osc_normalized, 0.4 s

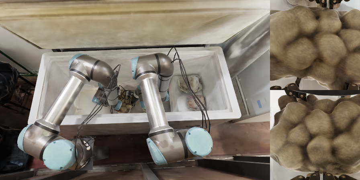R 402 -17 141, -11 32 -94, 97 -18 -18, 7. L 437 116 136, -17 -23 -96, -98 16 14, 67. Camera -16 -27 1529, 36 -2 -93, -9 -100 -1

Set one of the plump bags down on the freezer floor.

[0.006, 0.002, 0.069, 0.000, 0.000, 0.000, 0.84, 0.005, 0.000, 0.070, 0.000, 0.000, 0.000, -0.54]
